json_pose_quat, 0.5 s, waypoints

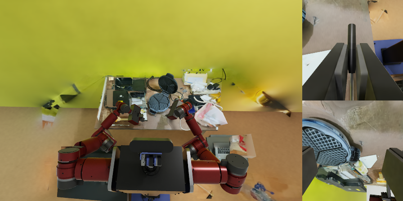R 508 -139 150, 28 38 -88, -92 37 -13, 65. L 461 81 87, -5 -59 -80, -100 8 0, 8. Camera -125 0 1342, 53 1 -85, 2 -100 0
{"right": {"position": [0.508, -0.139, 0.150], "rotation": [0.232, -0.554, 0.796, 0.078], "gripper": 0.065}, "left": {"position": [0.461, 0.081, 0.087], "rotation": [0.228, 0.643, -0.699, 0.213], "gripper": 0.008}}

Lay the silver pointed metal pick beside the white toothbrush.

{"right": {"position": [0.608, -0.204, 0.195], "rotation": [0.428, -0.375, 0.816, 0.097], "gripper": 0.066}, "left": {"position": [0.451, 0.136, 0.039], "rotation": [0.245, 0.666, -0.662, 0.242], "gripper": 0.000}}
